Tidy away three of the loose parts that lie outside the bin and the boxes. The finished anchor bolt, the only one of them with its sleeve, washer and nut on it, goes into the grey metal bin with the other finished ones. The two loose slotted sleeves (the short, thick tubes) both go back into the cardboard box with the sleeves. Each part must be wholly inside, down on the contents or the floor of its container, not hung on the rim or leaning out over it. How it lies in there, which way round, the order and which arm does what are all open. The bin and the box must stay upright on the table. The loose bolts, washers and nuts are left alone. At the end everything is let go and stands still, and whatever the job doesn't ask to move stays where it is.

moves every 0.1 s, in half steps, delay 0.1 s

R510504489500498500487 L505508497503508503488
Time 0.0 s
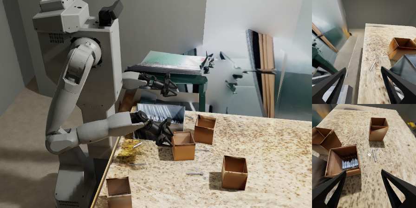C535 R523792588579561492490500401089e375782579 L536791711593534490490499401089e378782724

R519512478501496502487 L509518496506514509488
R536516462500496508479 L519524493512522513481
R545520451499496513487e561490424 L525532491515526517488
R552524453498494517480e575486414 L530534490517530516482
R553532451496492524487e583482414 L531534492517528518488
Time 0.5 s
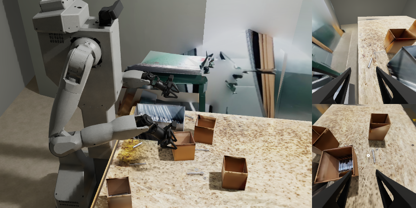C535 R529795583575566496494502400058e383781571 L539796707587545477473504404062e385784734

R553538451494494526479 L531534492516528521481
R551538460496496526487 L530532490513528519488
R546542461497496530494e600428368 L533530491515526519488
R548544446496496532500e609418372 L531532494516526521495
R551546441496498534500e617412385 L533530491514526521500
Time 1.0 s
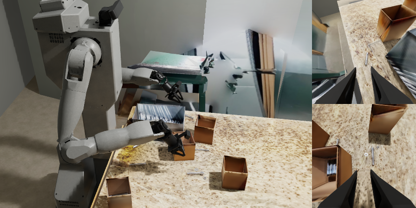C535 R539806577559581500499501400033e402773550 L544806703569563464448508415036e403784752

R553548434497500536500e623410400 L534528497516526521500
R551558435497502536500e624408412 L536530497516524521500
R549562435497502536500e623410425 L534526497514522521500
R542552439497504528500e602420438 L530512505509512512500
R537548443495504522500e586432451 L528514503509510510500
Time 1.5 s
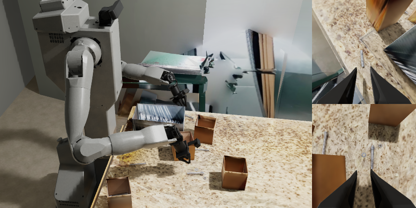C535 R545816573543590503502502400033e419761536 L550815699546578459429505429034e425779765

R533542446496506516500e568442461 L518526497510510514500e561482521
R529536453496506509500e555454471 L516528490508510516500
R523522463497504505500e538464478 L523510502506504509500
R516502475 L522506507503500503500
R511490485 L511510501503500503500
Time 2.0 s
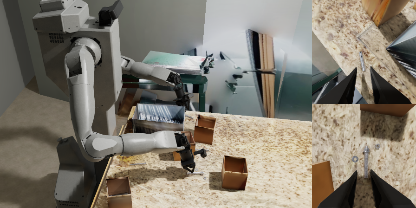C535 R549825567534594500500500400033e431752530 L553820697536585461424502435034e438776769

Re511470480 L501518498
Re516464475 L503516495501502504500
R506494490 L508512498
R515484486497502495500 L510510497501500502500
Re514470482 L505506497
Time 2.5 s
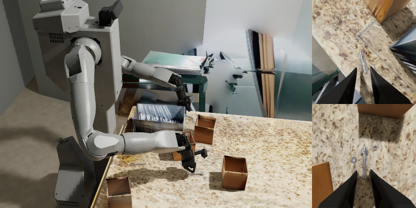C535 R551823565535594500499501400033e433748527 L554824697533587462423501436034e440776768

R487516505e512472482 L503504497
R492506500 L503500497
R508490492
L501498496
R495508503 L501498496
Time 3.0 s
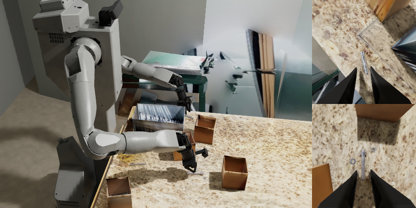C535 R551823565535594500499500400033e435745525 L554824697533587463423501436034e441776768

R495506505 Le505496505
hold
hold
L502500508
L502500506
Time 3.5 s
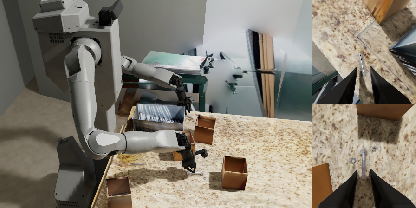C535 R550824566535594500500500400033e435745525 L554824695532587462423500436034e441776768

hold
hold
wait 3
R499506498
R499512498
R498516501
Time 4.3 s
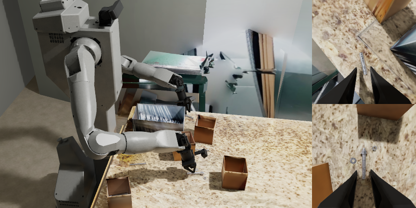C535 R550824566535594500500500400033e435744525 L554824696532587462423501436034e441776768

R499518502e511486495
R500514500e514480492
R506508500
R520496489
R514506490
